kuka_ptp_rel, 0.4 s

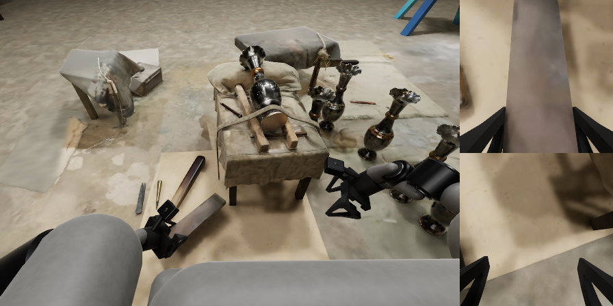R joints 21 69 10 -136 10 36 -63, 400 -220 186, 9 51 -85, 94 -33 -10, 83. L joints 26 71 -13 -118 28 7 -20, 369 214 68, 47 -55 -69, -72 -69 6, 59. Torso joints 11. Base. Camera 64 60 733, 69 0 -72, -1 -100 0

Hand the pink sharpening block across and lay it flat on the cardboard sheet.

R: PTP_REL {A1 9.84, A2 2.51, A3 15.55, A4 -9.89, A5 9.39, A6 13.11, A7 3.48}
R: GRIP(83.8)
L: PTP_REL {A1 2.19, A2 -5.47, A3 0.99, A4 5.08, A5 -0.10, A6 -0.10, A7 6.95}
L: GRIP(18.0)
